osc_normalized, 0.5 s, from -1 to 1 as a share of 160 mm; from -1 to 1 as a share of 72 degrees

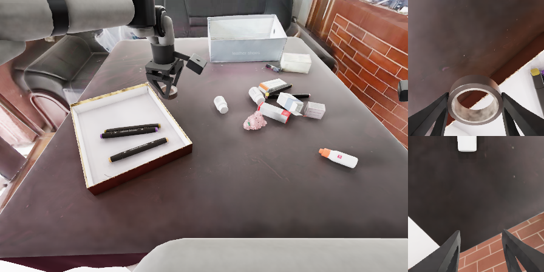R 324 -376 112, 3 4 -100, 87 -50 0, 43. L 569 162 74, -1 0 -100, -96 28 1, 54. Base. Camera 65 59 399, 70 0 -72, 0 -100 0

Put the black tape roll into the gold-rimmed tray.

[0.000, 0.000, 0.000, 0.000, 0.000, 0.000, 0.03, -0.076, 0.681, -0.096, -0.003, -0.002, 0.076, 0.71, 0.000, 0.000, 0.000]
